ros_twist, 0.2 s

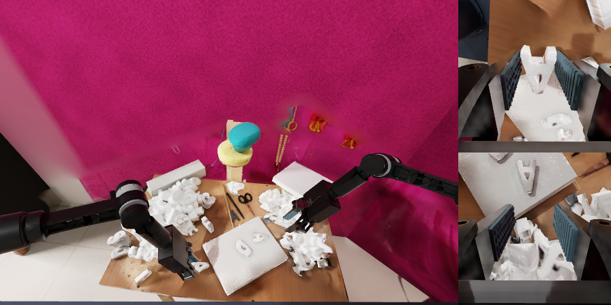R 498 -215 129, 3 44 -90, 100 -7 0, 40. L 371 110 80, 5 -26 -96, 98 21 -1, 33. Base. Camera 107 0 838, 73 0 -68, 0 -100 1

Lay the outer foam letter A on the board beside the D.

right_twist: {linear: {x: 0.000, y: 0.000, z: 0.000}, angular: {x: 0.00, y: 0.00, z: 0.00}}
right_gripper: {position: 0.042}
left_twist: {linear: {x: 0.086, y: -0.191, z: -0.024}, angular: {x: 0.00, y: 0.00, z: 0.00}}
left_gripper: {position: 0.029}
cmd_vel: {linear: {x: 0.000, y: 0.000}, angular: {z: 0.00}}
